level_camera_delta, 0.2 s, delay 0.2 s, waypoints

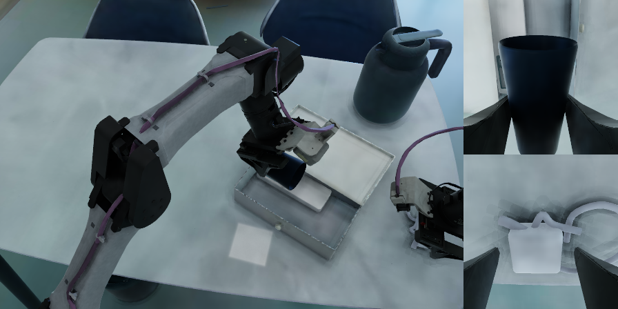R 387 745 298, -30 95 7, 27 2 96, 83. L 61 630 404, 38 88 -28, -60 0 -80, 54. Camera 766, -2 83 56, 100 3 0

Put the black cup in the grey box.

R500500501500500500501 L512520485497501499459
